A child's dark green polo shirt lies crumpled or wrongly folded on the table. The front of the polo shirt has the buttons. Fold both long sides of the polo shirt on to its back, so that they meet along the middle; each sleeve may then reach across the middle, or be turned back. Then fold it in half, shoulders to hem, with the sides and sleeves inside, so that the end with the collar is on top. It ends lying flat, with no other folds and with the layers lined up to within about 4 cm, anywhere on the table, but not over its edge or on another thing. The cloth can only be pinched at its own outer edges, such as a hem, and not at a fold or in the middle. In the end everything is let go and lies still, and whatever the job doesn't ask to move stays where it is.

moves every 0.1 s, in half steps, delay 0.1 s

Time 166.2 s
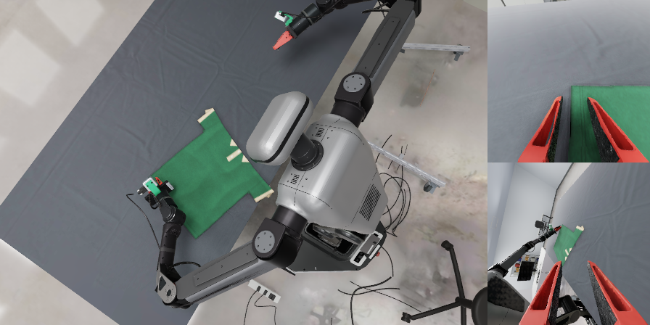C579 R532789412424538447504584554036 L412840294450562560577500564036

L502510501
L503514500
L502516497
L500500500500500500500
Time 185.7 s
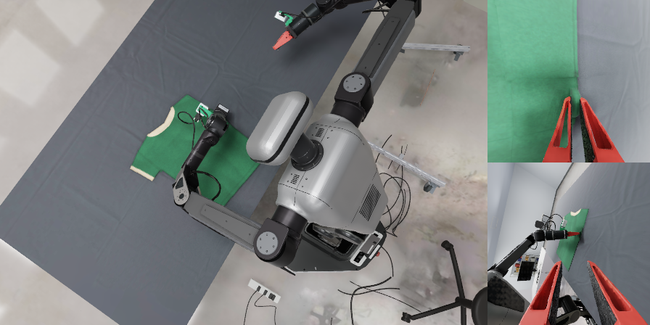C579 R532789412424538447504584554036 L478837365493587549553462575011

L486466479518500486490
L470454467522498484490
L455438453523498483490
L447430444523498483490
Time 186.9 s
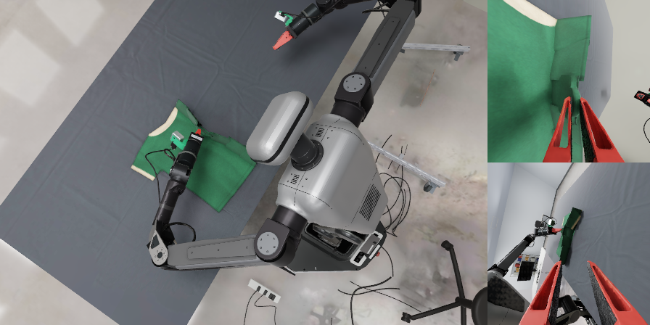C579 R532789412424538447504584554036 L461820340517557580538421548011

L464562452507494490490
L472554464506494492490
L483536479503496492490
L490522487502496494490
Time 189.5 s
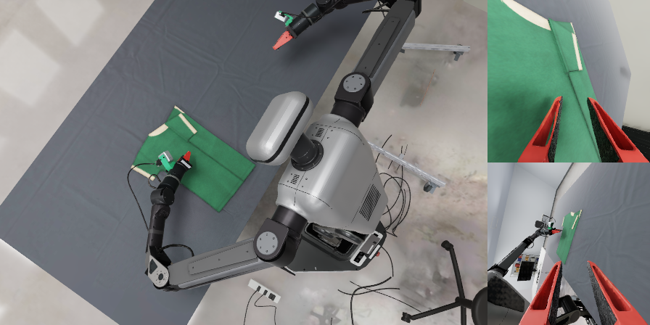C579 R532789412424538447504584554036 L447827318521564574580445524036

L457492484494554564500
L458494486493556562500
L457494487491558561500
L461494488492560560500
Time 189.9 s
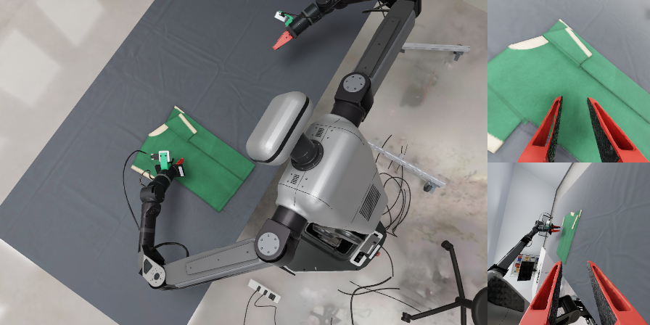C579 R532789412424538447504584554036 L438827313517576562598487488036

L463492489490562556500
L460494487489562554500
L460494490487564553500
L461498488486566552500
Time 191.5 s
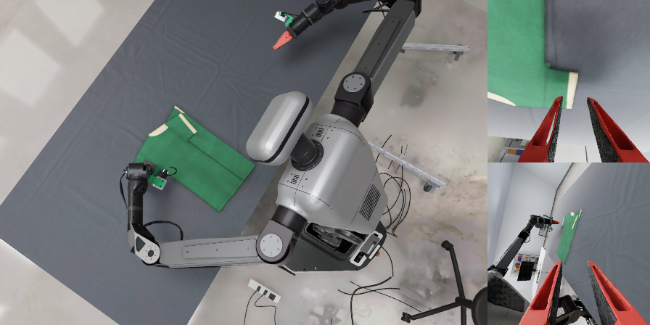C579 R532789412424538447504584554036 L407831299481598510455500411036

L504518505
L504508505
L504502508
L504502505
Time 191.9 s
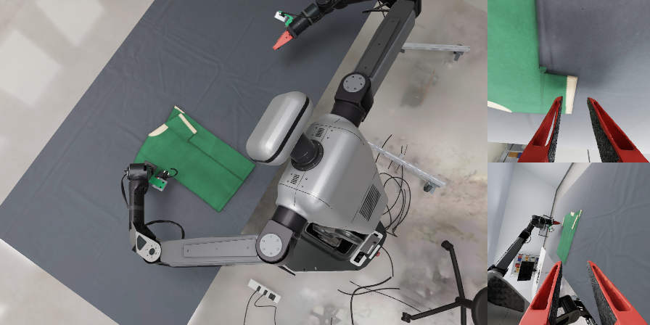C579 R532789412424538447504584554036 L407833299482598509454500411036

L504502505
L504502505
L504502505
L502502504
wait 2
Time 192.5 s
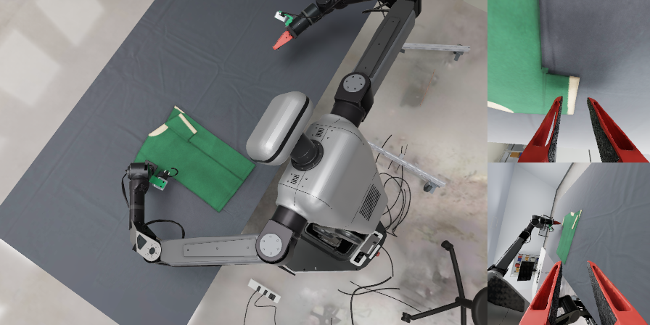C579 R532789412424538447504584554036 L408833299482598510454500411036

hold
L498506499
L497512500
L496524502500502500500
L495532504500504500500
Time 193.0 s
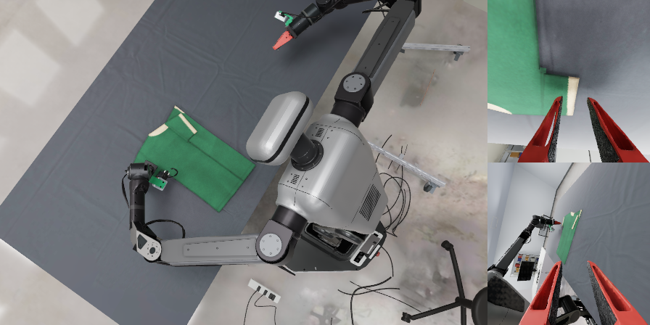C579 R532789412424538447504584554036 L407835299482598510453500412036

L497530500
L499522502500502500500
L499510502500502500464
L500504500500500500464
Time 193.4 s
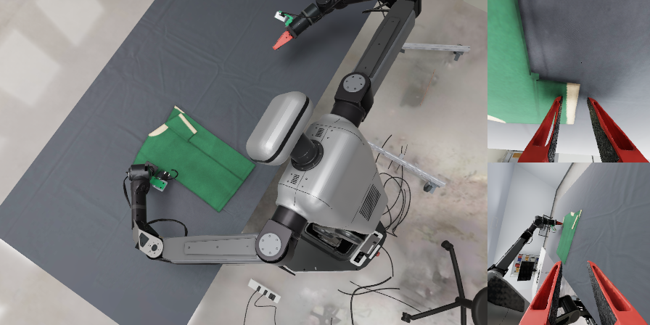C579 R532789412424538447504584554036 L406840299482598510451500413022

L500500500500500500478
L500500500500500500489
L500500500500500500489
L500500500500500500489
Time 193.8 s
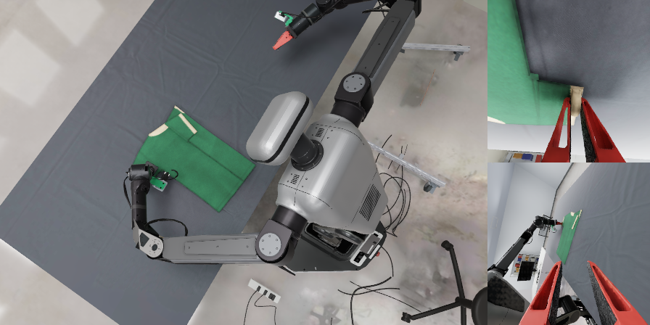C579 R532789412424538447504584554036 L406840299482598510451500413012

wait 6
R488506496504496501500 L502488501
R475512493510492503500 L503478502502500497490
R447524484524484505500 L507452508506500495490
R424532477532478507500 L506428512511500496490
R396536465540470510500 L507408518510500497490
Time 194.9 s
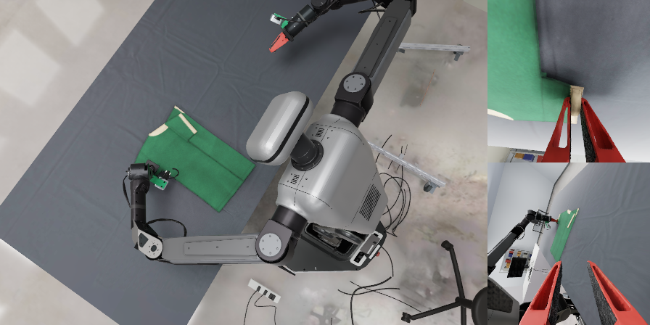C579 R528794412427544448500576565036 L408836301485598513450504413012

R380542459547464511500 L511402521507500498490
R368542452550460513500 L522402534
R365542452550460513500 L526404542
R365544450550460513500 L536412552
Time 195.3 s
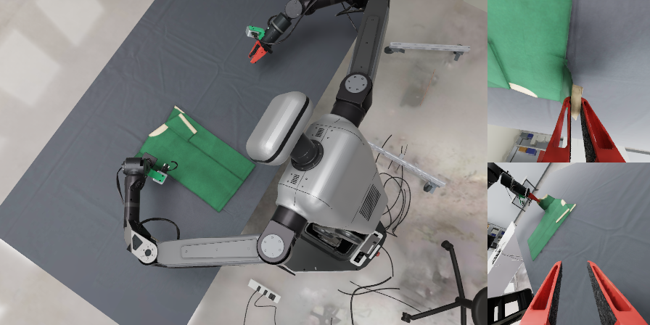C579 R505805406437561451478546586036 L412817306487598516452508413012

R366544448550460513500 L543420563
R368544445550460513500 L551432574503504500490
R370544443550460510500 L553440578
R384540447543464510500 L561456582507502498490
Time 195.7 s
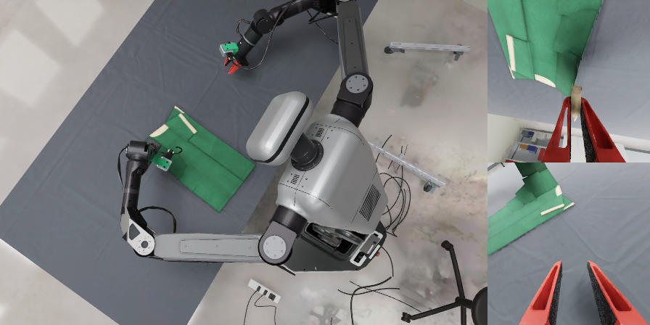C579 R482816402443573463454509588036 L420804318487598517453509412012

R396532448537468508500 L566468585512504494490
R426524459525478504500 L566492585513504493490
R447514467515484504500 L564508584515502494490
R472504481508492503500 L562530580512502494490
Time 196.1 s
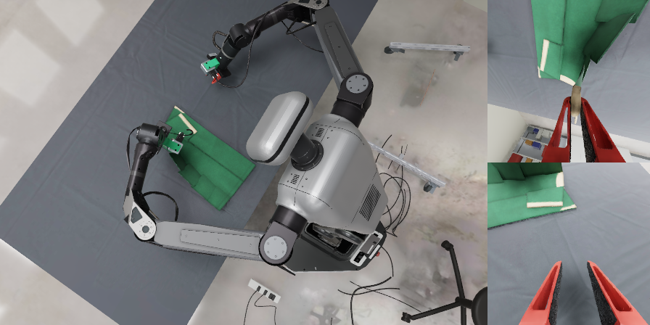C579 R468821395446578468441491580036 L431801335491596526453519414012

R489500491 L558546572506504495490
R498500496 L551564559504502495490
L546572552
L526580525509500492490
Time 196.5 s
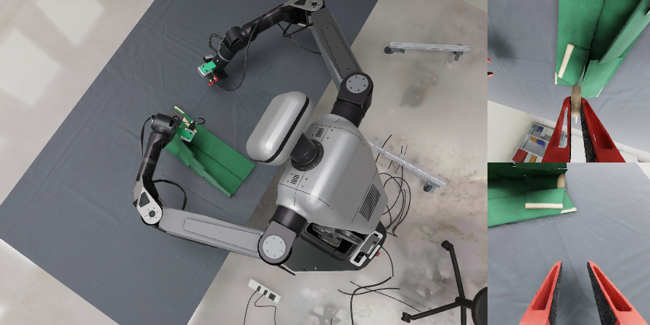C579 R467821395446578469440490579036 L440812346493595530452523415012

L511582506517502488490
L485574473520500487490
L463568449519496489490
L458554440512494491490
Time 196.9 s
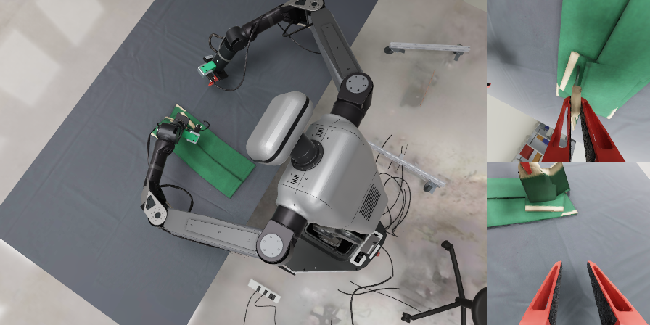C579 R467821395446578469440490579036 L440825347501590544452539421012

L462546441506494492490
L465534450504496495490
L468528456504498495490
L470526460504498495490
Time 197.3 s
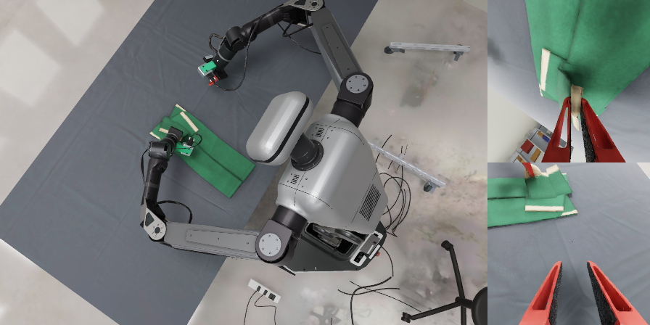C579 R467821395446578469440490579036 L435832338504588547454544423012

L472522461504496495490
L479516471
L484512478501498498490
L491504488503498500516
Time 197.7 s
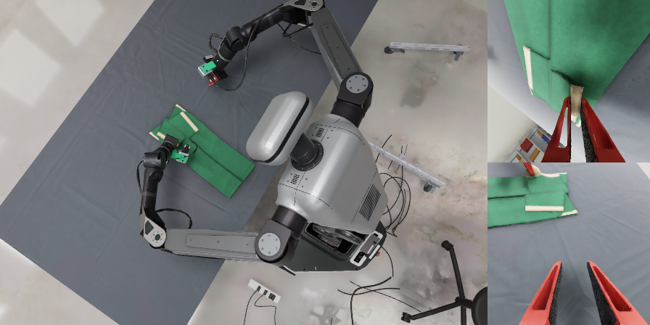C579 R467821395446578469440490579036 L431835334505587549455546423012

L494502491501498498516
L498500493500498500512
hold
hold
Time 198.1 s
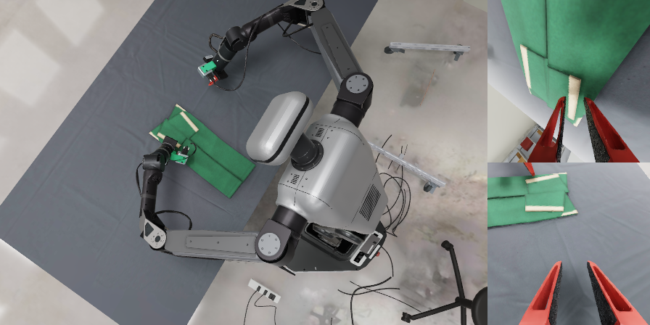C579 R467821395446578469440490579036 L430836333504586550456547423026

hold
hold
hold
hold
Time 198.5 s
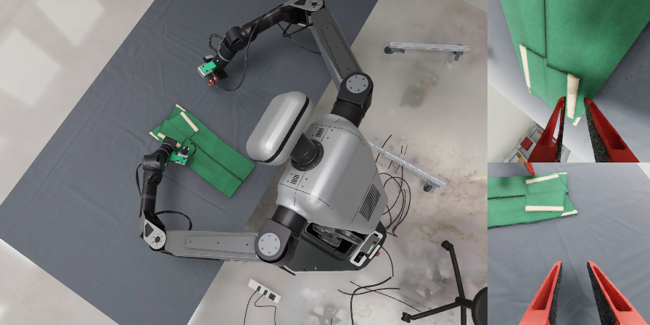C579 R467821395446578469440490579036 L430836332505586550457547423026

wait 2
R489500491 L500492497
R481502483 L499484492
R459504461 L495468486500496497511
R444506447500502500500 L491458483499492494511
R424508425 L480452493500476487508
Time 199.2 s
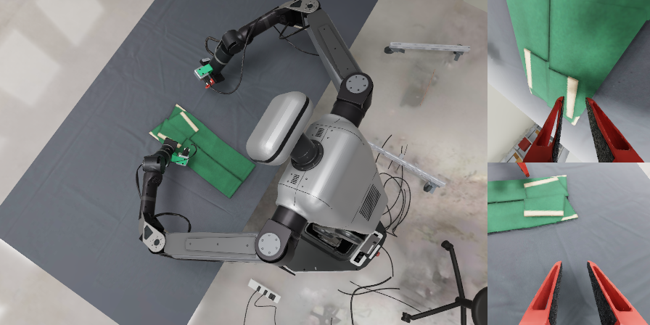C579 R461822390445578471442490581036 L431832330506587550460548422036

R412510408500500500500 L478456499499460479500
R410516404500500500500 L477470513499446469500
R416520403499498502500 L475480523498434463500
R433526423 L469490531498428460500
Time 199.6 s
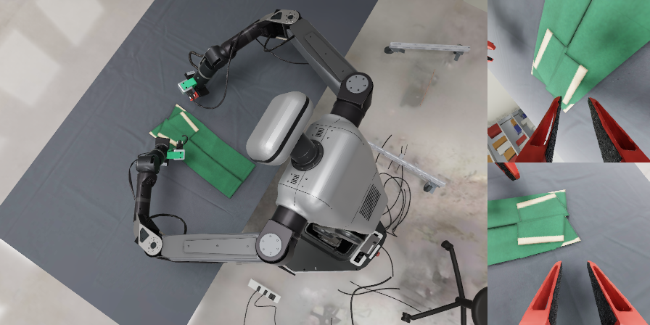C579 R446824378444578472444489582036 L428827330506586550498550414039

R451530440500500500500 L477488540500430460500
R474532462 L477490540500430460500
R488528476 L475490539499430459500
R497518490 L475494539499434462500
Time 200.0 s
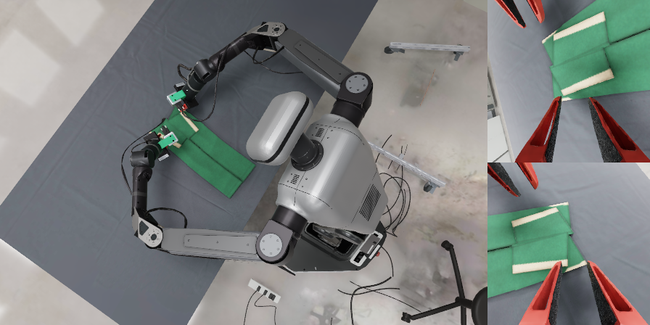C579 R437828368444578473444489582036 L422826336505586551563537432039

R500510500 L477498540500438464500
R500506500 L485508536501454473500
R500506500 L490516536501468483500
R501506498 L498520526500484490500
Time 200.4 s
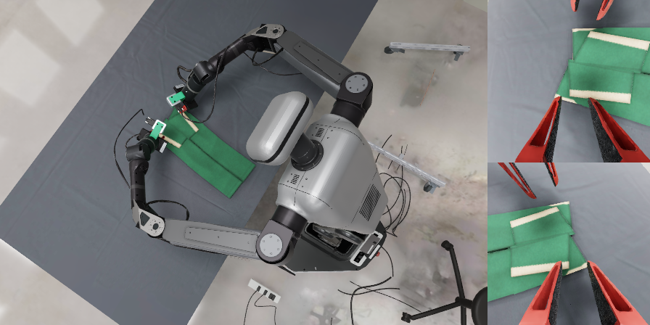C579 R437829368444578473444489582036 L417827341503585552589521460039

R503506500 L503520520
R502506501 L504514511
L502504507
L501498506
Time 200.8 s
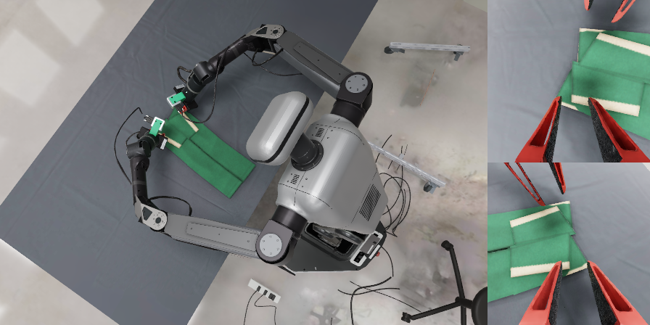C579 R437830368444578473444489582036 L418830343504585552590520461039

L499498504
L501498506
L501498506
L499498504
hold
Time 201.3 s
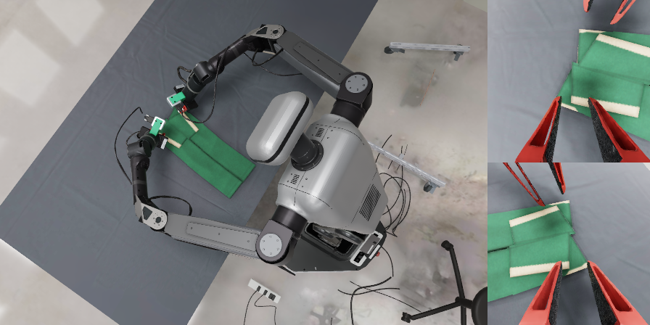C579 R437830368444578473444489582036 L418830344504585552590520461039

hold
hold
R500506497 L499506504
R498510493 L495512506500498500500
R497524488 L496522512
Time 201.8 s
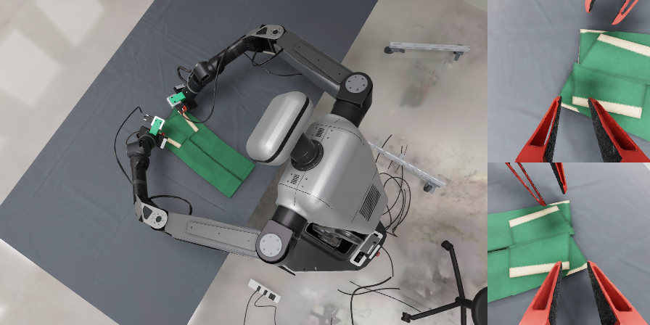C579 R437830368444578473444489582036 L417830344503585552590520462039

R495532484 L498534516502498501500
R497530485498500499500 L501532516
R497524485 L503524510
R498512493 L501512506
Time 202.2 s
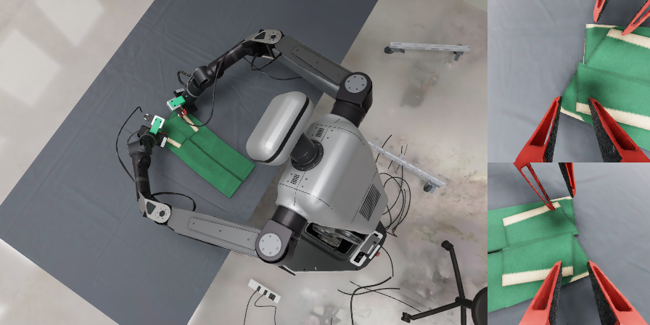C579 R436836366444578473445489583036 L416835347502585553590521463039

R499504494 L500506503
hold
hold
L503502500
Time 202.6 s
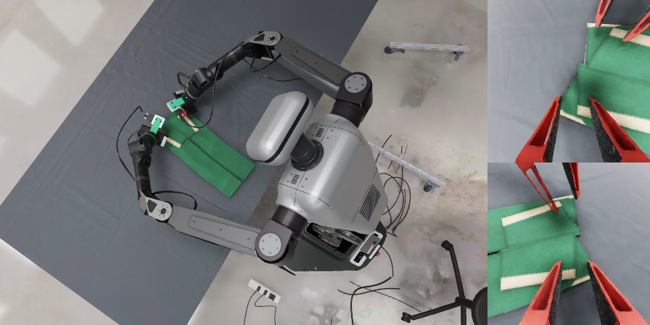C579 R436836365444578472444489582036 L416836347502585553590521463039

L501502498
hold
R500502503500502500500 L502502497
L504502495498502499500
L504500495
R502504501
R502506501
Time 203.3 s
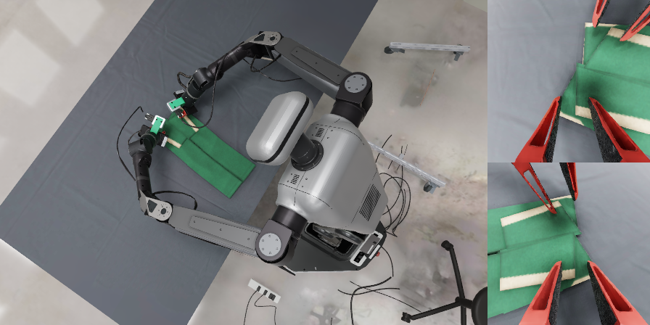C579 R436837365444578473445489583036 L417836347503585553590521462039

R500508503
R499508502
R500506500
R500506497
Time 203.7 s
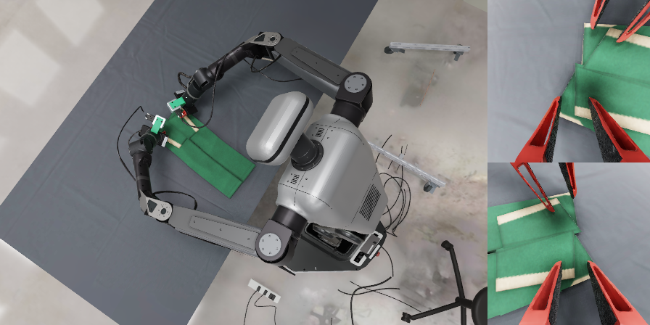C579 R436838365444578473445490583036 L417836347503585553590521462039

R498506499
R500508500
R501508498
R501508498
